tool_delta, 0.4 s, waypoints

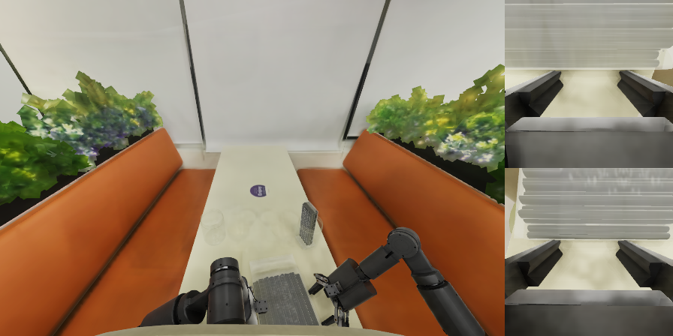R 215 686 233, -47 88 -9, -18 0 98, 75. L 12 689 195, 19 98 3, 18 -1 -98, 76. Base. Camera 697, 0 53 85, 100 0 0

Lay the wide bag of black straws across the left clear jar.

R503501495500500500502 L504500495500500500502 B500500500
